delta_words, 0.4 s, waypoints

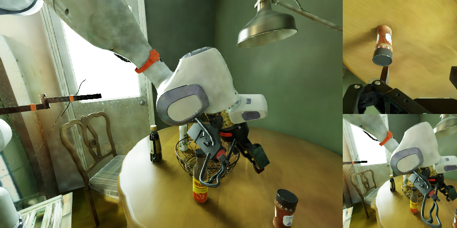R 212 258 359, 46 88 14, -24 -2 97, 87. Camera 469, -1 27 96, 100 5 0

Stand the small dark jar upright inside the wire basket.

R right 47 down 43 near 32 tipnear 1 cw 4 tipleft 1 open 1
